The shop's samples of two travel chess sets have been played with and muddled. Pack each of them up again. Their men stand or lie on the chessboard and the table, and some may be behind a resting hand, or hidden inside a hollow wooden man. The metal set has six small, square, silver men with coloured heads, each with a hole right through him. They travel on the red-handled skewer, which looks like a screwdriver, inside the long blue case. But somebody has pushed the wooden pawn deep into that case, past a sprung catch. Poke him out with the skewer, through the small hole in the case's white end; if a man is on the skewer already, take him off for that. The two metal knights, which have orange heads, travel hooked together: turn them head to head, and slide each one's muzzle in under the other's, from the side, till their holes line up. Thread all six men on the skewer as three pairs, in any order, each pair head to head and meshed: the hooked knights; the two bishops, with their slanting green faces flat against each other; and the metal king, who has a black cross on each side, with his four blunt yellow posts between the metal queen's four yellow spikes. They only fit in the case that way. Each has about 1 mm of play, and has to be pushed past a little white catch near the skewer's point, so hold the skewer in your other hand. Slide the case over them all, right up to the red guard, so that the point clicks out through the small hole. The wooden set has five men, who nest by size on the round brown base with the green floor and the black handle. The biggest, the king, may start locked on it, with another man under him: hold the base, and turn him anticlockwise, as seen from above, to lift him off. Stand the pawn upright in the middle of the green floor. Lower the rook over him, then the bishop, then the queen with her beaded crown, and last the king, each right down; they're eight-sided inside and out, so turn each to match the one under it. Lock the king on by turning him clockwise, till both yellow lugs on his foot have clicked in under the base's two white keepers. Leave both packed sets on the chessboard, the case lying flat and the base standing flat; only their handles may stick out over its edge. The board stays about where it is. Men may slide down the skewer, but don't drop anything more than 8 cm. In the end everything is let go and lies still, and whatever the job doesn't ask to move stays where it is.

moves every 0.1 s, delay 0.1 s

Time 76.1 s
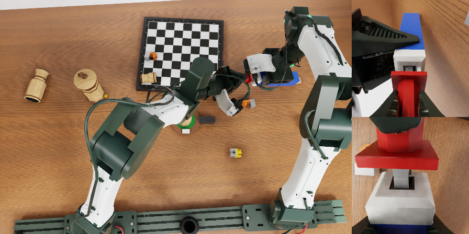C571 R560710349473596495483500599034 L546700347587533538466594497020

L504504500
L501503500
L501502500
L501502500
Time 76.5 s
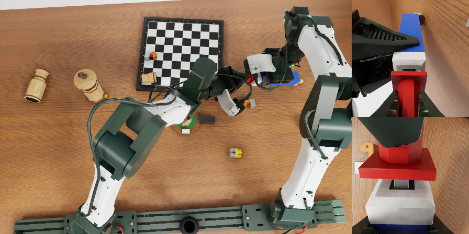C571 R560710349473596495483500599034 L547701347587533538466594497020

L501502500
hold
hold
hold
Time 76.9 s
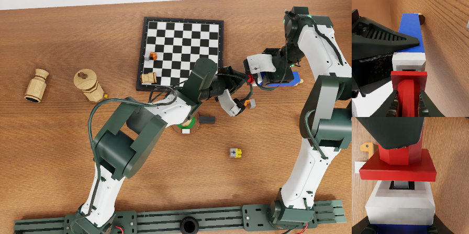C571 R560710349473596495483500599034 L547701347586533538466594495020

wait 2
L493496498
L486491496501499500490
L475488494
L465486493
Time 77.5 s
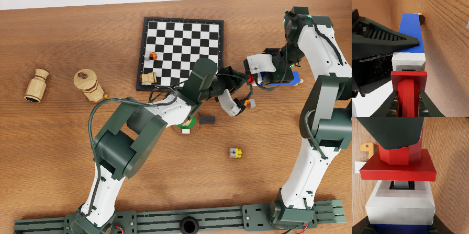C571 R560710349473596494483501599034 L547701347586533539466594495020

L456484491
L451482491
L454483492
L454484491
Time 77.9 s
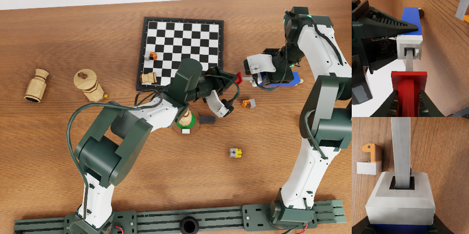C571 R560710349473596495483501599034 L535696345586532539467594493020

L452484491
L453485491
R500501499 L453484490502502501490
R500502498 L452483489502502502490
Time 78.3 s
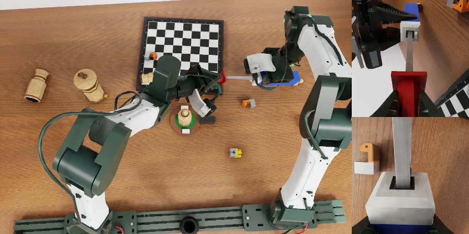C571 R560710349473596495483500599034 L523692344586533538468594493020

R500502499 L452483489502501502490
R500501498 L452483488503501501490
R500501498 L452484487
R500501498 L454484487502501500490
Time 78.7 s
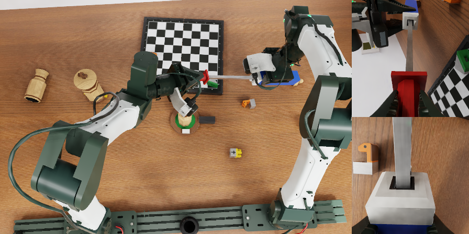C571 R560710350473596496483500599034 L510687342586534538467594491020

R501501498 L467489489
R501501498 L483493489503502499490
R500494503501500500490 L490498475502504496490
R499486507503500500490 L488498463501505493490
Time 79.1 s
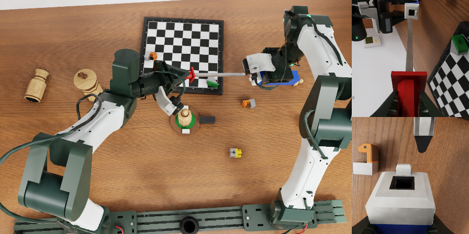C571 R560710350473596495483500599034 L503685341586532540468594493020

R496475511504498498490 L486496455500506491490
R494466513505495495490 L486494453498506489490
R494478518505491490490 L489496465497504492490
R492495522505487486490 L492499477496503495490
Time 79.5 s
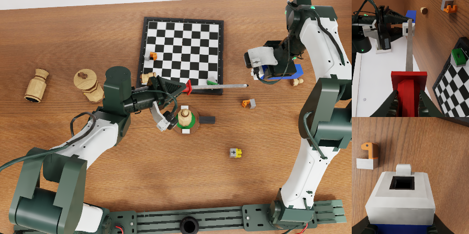C571 R559701353477597499480497598034 L500683329590524536476597496020

R493515522504485484490 L493500488497502497490
R495525520503484482490 L492500491
R497531521503484482490 L492501491
R498531522504485483490 L492502492
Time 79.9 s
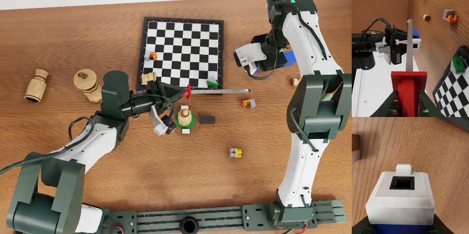C571 R556708360493600499465498594034 L500683328591523534478597494020

R499527517503488486490 L495500493
R501524511502491489490 L497499496
R502520508502494493490 L499499498
R502520504501495495490
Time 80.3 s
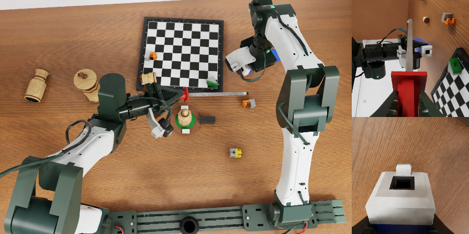C571 R555715365503600503457498590034 L499683326592522534479598494020

R501522499499496496490
R500522496498496496490
R499520495497497497490
R499517495497497498490
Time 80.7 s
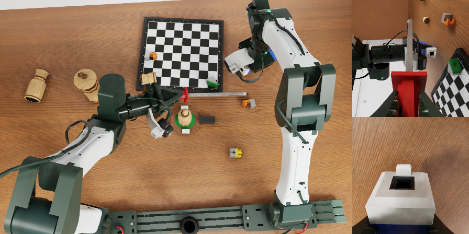C571 R555720366505600505455498589034 L499683326592522534479598494020

R499517495498498498490
R500517495498498498490
R500517494497498498490
R500513495497498498490
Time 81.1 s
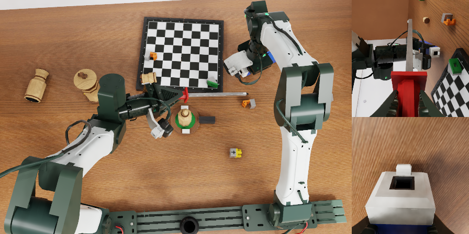C571 R555723366505600505455498589034 L499683326592522534479598494020

R499511495498498498490
R499509495498498498490
R499508495498498498490
R499507495498498499490
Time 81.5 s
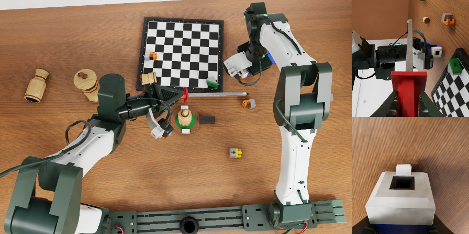C571 R555724366506600504455499589034 L499683326592522534479598494020

R499507495498498499490
R500506496
R500504498
R500502499
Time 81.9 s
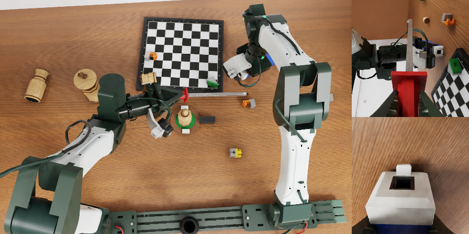C571 R555725365506600503454500589034 L499683326592522534479598494020

hold
hold
hold
R500500500500500500540
R500500500500500500540
